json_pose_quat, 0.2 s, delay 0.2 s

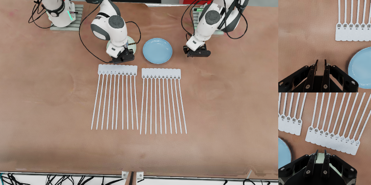R 319 -78 46, 0 2 -100, 25 -97 -2, 27. L 269 359 41, -1 0 -100, -1 -100 0, 27. Camera 860 20 1022, -31 1 -95, -2 100 1
{"right": {"position": [0.319, -0.078, 0.046], "rotation": [0.009, -0.992, -0.123, 0.000], "gripper": 0.027}, "left": {"position": [0.269, 0.359, 0.041], "rotation": [0.002, -1.000, 0.005, 0.004], "gripper": 0.027}}

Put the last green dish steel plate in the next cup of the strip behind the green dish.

{"right": {"position": [0.230, -0.072, 0.037], "rotation": [0.011, -0.958, -0.288, -0.011]}, "left": {"rotation": [0.002, -1.000, 0.005, 0.005]}}
